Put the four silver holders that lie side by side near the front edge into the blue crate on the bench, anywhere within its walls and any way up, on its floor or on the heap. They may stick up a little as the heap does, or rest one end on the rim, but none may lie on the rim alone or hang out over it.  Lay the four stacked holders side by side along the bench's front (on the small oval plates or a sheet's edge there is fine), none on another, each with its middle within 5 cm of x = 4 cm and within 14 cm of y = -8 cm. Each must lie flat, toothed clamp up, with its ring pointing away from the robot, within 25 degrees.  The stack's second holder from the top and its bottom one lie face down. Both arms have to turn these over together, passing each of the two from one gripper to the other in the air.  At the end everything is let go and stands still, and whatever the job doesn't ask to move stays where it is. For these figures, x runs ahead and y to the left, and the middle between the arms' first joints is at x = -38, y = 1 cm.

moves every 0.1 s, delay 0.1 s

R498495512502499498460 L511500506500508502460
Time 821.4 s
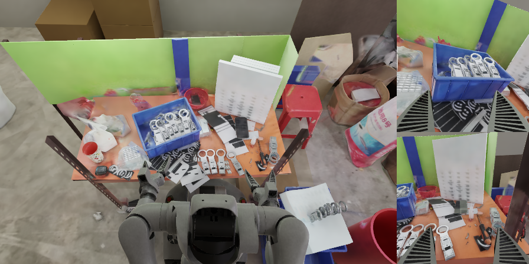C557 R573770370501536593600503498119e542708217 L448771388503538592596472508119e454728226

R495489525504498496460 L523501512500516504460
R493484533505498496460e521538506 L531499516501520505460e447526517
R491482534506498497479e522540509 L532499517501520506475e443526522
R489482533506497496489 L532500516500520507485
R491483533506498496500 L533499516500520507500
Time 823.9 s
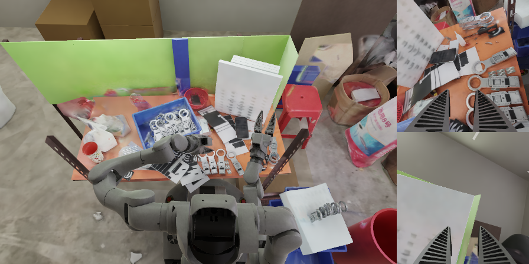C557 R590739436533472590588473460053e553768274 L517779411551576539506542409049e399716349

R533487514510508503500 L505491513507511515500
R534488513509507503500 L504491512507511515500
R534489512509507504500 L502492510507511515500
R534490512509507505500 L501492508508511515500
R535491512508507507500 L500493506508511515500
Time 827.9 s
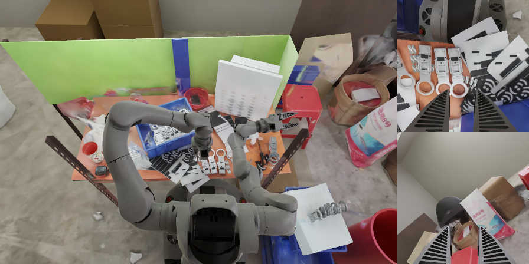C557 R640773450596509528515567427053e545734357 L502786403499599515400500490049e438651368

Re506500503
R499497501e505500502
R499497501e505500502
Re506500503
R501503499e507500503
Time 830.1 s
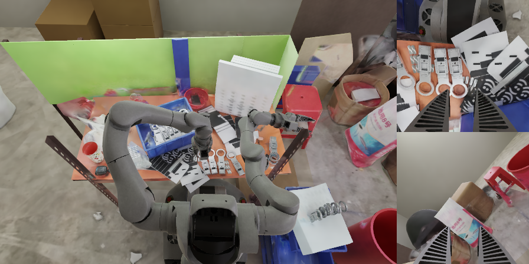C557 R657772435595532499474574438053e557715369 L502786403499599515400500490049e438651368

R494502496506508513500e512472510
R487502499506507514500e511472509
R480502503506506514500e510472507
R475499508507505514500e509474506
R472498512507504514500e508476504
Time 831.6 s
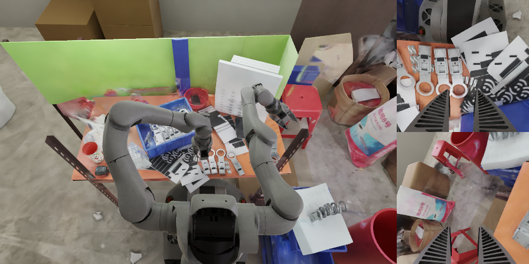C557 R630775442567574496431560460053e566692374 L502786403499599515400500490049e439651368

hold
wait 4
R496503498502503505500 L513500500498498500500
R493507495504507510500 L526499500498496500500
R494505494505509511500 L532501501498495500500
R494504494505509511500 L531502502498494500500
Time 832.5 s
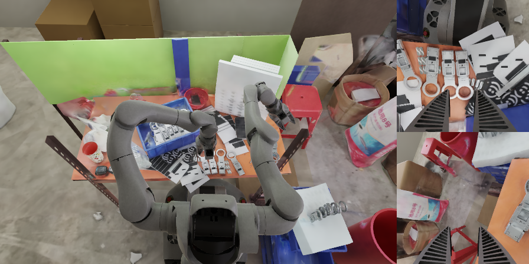C557 R627777441559580495423554466053e568689374 L509785402498599512401500487049e444652369

R493504494504508512500 L531503503499494500500
R493504493504508512500 L531504502499494500500e534503502
R492504493504508512500 L531507501499494500500e536503501
R492503493504508512500 L532506504501494500500
R491502493504508512500 L533508503501494500500
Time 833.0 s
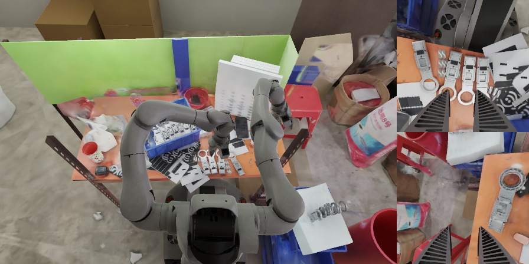C557 R623782437540592494409538482053e571681374 L524787401497600509403499477049e460655371

R490504492503508512500e514478496 L531510501501494500500
R490507490503508512500e518480495 L531512500501494500500
R494504490504509512500 L530512500501495501500e536512495
R498501494502506507500 L518508500500497501500e526504494
R497503494501505506500 L517506502501497500500
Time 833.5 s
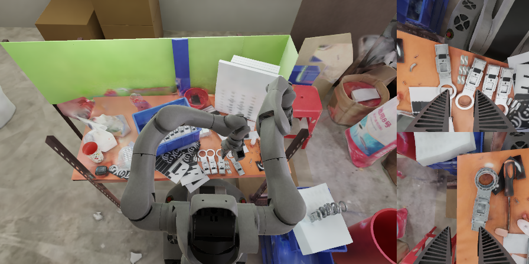C557 R617785433518598496402518497053e575670371 L539792400495599509405498468049e476661369

R493508492502505508500 L520506502502496500500
R493508492502505508500 L520508501502496500500
R497502496501503504500e512493496 L511505500
R496503496501503504500e513495497 L509504500
R499501496501504504500 L510503501501497500500
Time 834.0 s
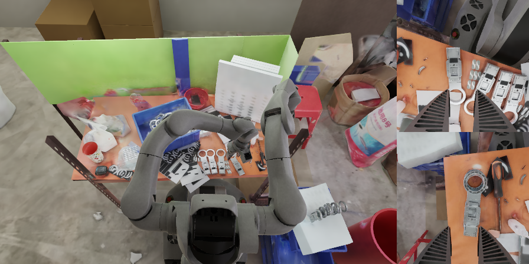C557 R613788430508600497400508504054e579667370 L546795400495599511406499465049e483664367

R498503496501503504500 L510504501501497499500
R496504497501502504500 L508503501
R497503497501502503500 L507502502
R497502498501502502500 L506502501501498500500
R498502498500502502500 L506502501
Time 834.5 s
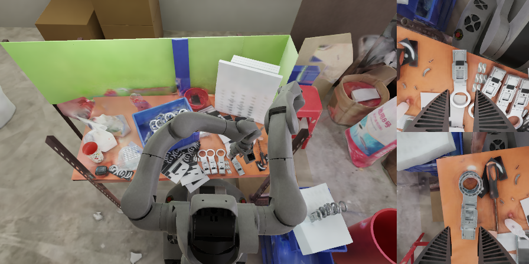C557 R612790428503600499400503507054e581665369 L550796400495599512407500463049e486666366

R497502498500501502500 L506502501
R497503497500502503500 L506502501
R498503497 L504501501501498500500
L502500501
hold
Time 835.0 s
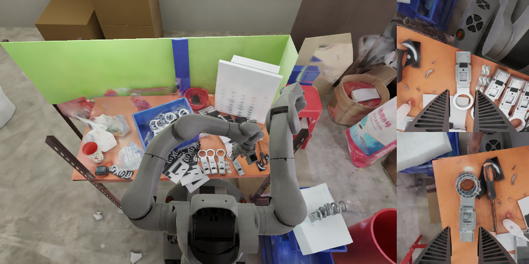C557 R611791427500600499400500510054e582665369 L552797399494599513408499462049e489668365

hold
hold
R497504497501500502500 L504507491500500499500
R494508493501501503500 L507515481
R497511494 L506524481
R499513497 L504528487
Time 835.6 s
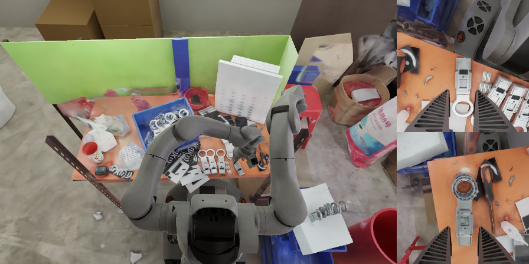C557 R610793426497600500401497511054e582664368 L554802394495599513408500461049e490670365

R499515498 L502523494
R500516497 L501516500e499517504
R501512498 L500510503e497514505
R501508499 L499508501
R500505499499500500460 L500503503500500500460
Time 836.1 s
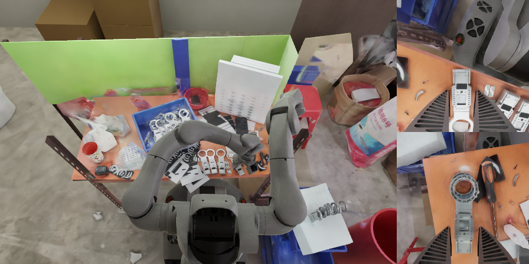C557 R609798426497600500401497511054e582666369 L554810392495599512408500462049e491676366

R500503499499500500460 L500501503500501500460
R500503498499500500465 L500501502500501500464
R501502497500500500466 L499500502501501500464
R501502497500500500466 L499500502501500500464
R501496497 L499494502
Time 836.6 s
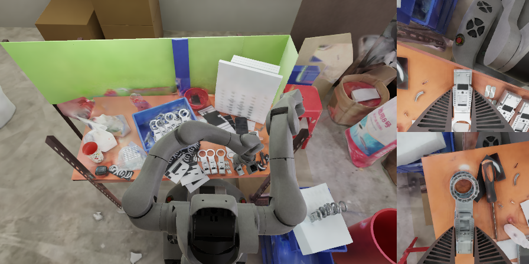C557 R609799426496600501401496511035e582666369 L554810392495599512407500462037e491676366

R501490497 L499488503
R500478498 L500477502
R501469499 L499469502
R502478500 L499479503
R503491500 L498492503
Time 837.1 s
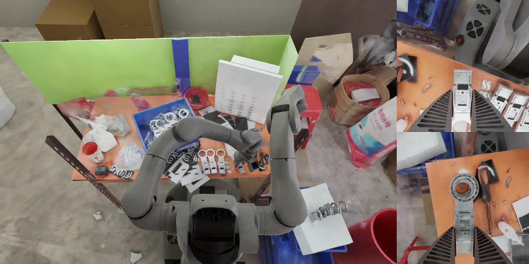C557 R608791426496600500401496510035e581662368 L554801392495599513407500462037e489671366

R504498498 L499499500
R504499498
R504499499
R504499499
R504499500
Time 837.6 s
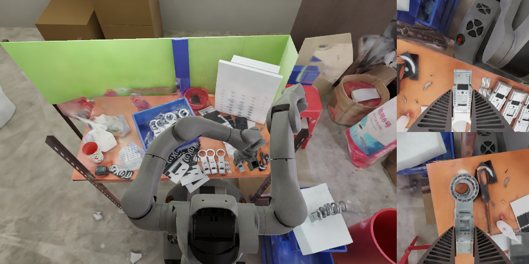C557 R608790425496600500401496511035e581661368 L554800393495599513408500462037e489670366

R503499500
R503499500
R502500500
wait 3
R496495500500491500490 L496489502
R491489499500483500490 L492479504
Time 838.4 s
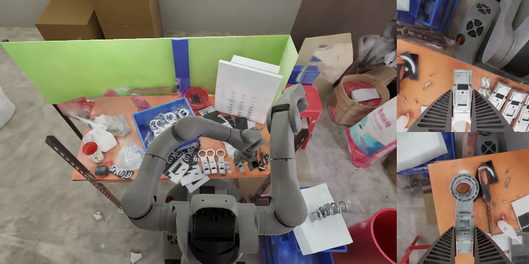C557 R610789425498600499400498506035e581659367 L554799392495599513407500462037e488668366

R481487502501480502490 L490474508501500501490
R476488503501479502490e499481491 L490474507
R478489502501479502490e502481490 L491474506
R480487502502480502490 L491475506501501501490
R478490500502480502490 L491475507e495477493
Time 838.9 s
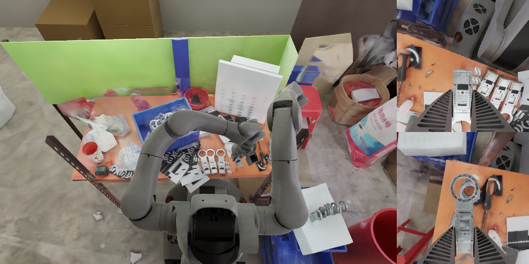C557 R606783424499600499403498474035e579652364 L549787395494599514408499462037e483661366

R476491499501479503490 L491474506e495476491
R477493498501479503490e500485491 L490474510502500500490
R477495497501479502490 L488476510502500501490
R478496496502479502490 L485478510502500501490
R478497496502479502490 L483480510
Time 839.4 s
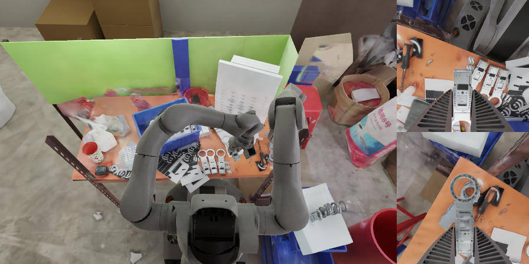C557 R601779422498600500419498442035e577644360 L544775399492598516408499461037e480651363

R477498495502479503490 L481483511502500501490e492479490
R477498495502479502490 L480485512e495479488
R477499494501479502490 L481484515503501501490
R477499494501479502490 L480487514503501501490
R477500493502479503490 L478490514502501502490
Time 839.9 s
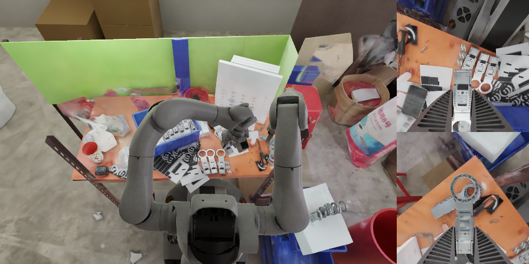C557 R595778419498600501445499417035e576638356 L534768404490598518408498461037e475643360

R476500493502478503490 L478491515502501502490e493487492
R476501492501479503490 L477492515502500501490e494487491
R476501492501479503490 L479491514503501501490
R477501492502479502490 L478493514
R477501492502479502490 L477495515502501501490
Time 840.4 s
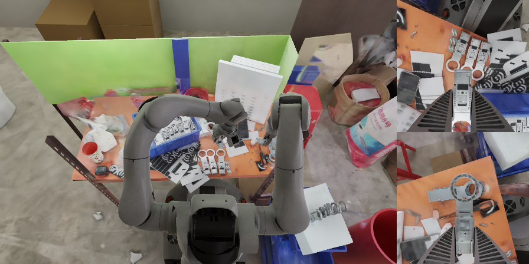C557 R589778414496600502482502402035e575635353 L521764412487597522408497461037e470637357

R478501491501479502490 L477496515503500501490e493492495
R479502490501479503490 L477496514503500502490e496492494
R480502490501479503490 L478496513
R481502490502480502490 L478498514502501501490
R483502491502480502490 L477498515502501501490
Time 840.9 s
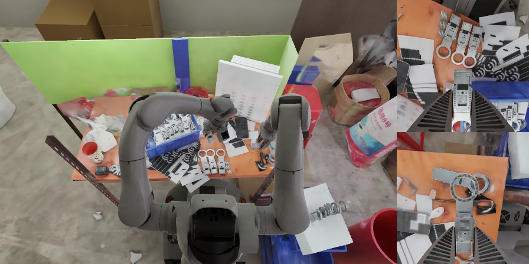C557 R581779410493600503519504402035e574633351 L509762420484595526409496459037e466634356

R484501490501480502490 L477498514502501501490
R484502490501480501490 L477499514502500502490e495496497
R484502491502480501490 L478499514502500502490e497496497
R482503490501479502490 L479499515503501501490
R479504490501479503490 L478499516503501501490
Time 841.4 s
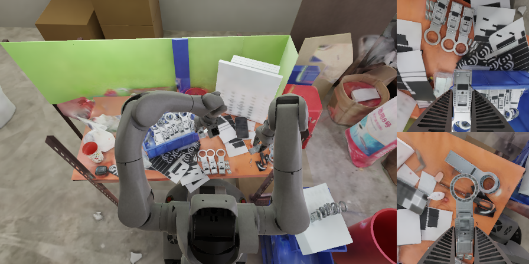C557 R578780405492600502553506415035e572633351 L497762427481594530409495459037e462633356

R478505491501479503490 L477500513502501501490
R478506490501479502490 L477500513502501501490
R479506490501480502490 L477501513502500502490
R481507490502480502490 L477501514
R482509491502480502490 L478502515502501501490
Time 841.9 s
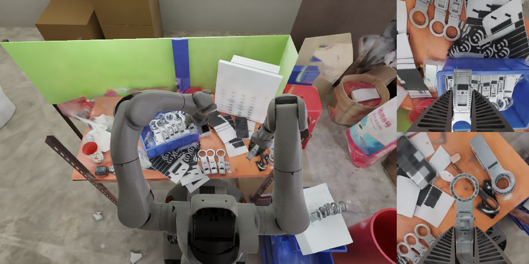C557 R572783400490599502579509440035e571634352 L485762434478592532409493458037e458633356

R482511491501480502490 L478503515503501501490
R484518492502479502490e491508507 L478506513502500502490
R486525491502479501490e487511510 L477507513502500502490
R488530489501482500490 L483513511
R488530491500486501490 L490516506
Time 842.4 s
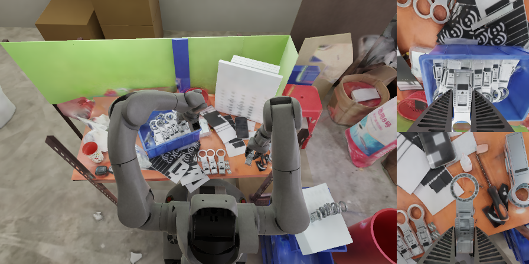C557 R570791398490599502594511468035e569636354 L476765440476590536410493458037e455634358

R489525492500490501490 L494514504
R489521494499494502490e485514510 L496513504
R490518494499497502490e483514510 L498512504
R499516496 L499511503
R499513497 L499508503e497507505
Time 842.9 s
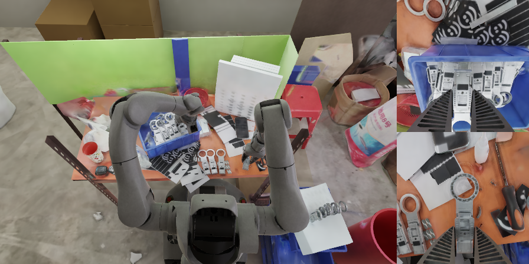C557 R567801397488599501597512480035e565642359 L474771441476590536410493458037e455638361

R499510498 L499507503e496506505
R499508499 L499506501
R499507500 L499505501
R499505500e493505503 L499504501
R499505500e492505503 L500504502
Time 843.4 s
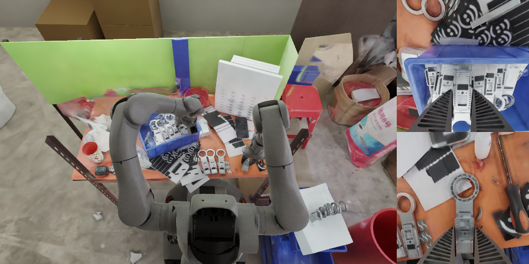C557 R567805396488599501597512480035e565645361 L473774441476590536410493458037e454640362

R499506498 L500505502
R499506498 L500506502
R499504500500500500516 L499504502501501500514
R499502500500500500516 L499502502501501501514
R499501500500500500515 L499501502501500501513
